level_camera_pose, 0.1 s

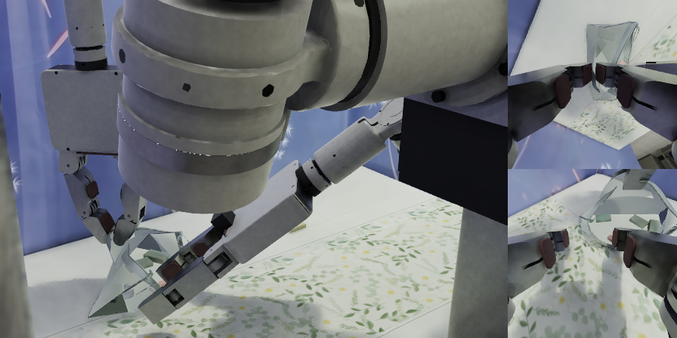R -143 548 877, -76 64 3, 11 8 99, 100. L -225 505 969, 4 100 -1, 96 -4 -28, 19. Camera 582, 0 37 93, 100 0 0
R464637469424564503511508599100 L444626492504600499596496472019

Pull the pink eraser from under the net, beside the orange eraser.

R459637469426567500508509599100 L443626492504600499596496472018
